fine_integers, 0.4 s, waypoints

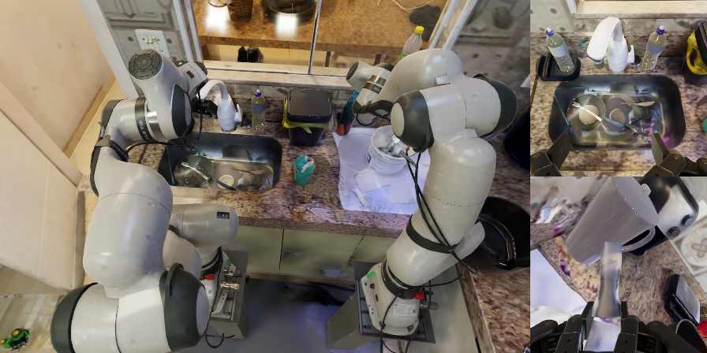R 568 -428 443, 0 -85 -52, -62 -41 67, 33. L 355 356 594, 52 -1 -85, -1 -100 0, 89. Camera -316 74 1241, 57 6 -82, 9 -100 -1
56823,-42848,44320,20226,-7056,3941,3338,35491,35614,59394,30207,-181,8469,8920

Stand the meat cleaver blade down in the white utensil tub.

56153,-43339,42960,17599,-10723,5462,41,35492,35614,59397,30207,-180,8470,8920
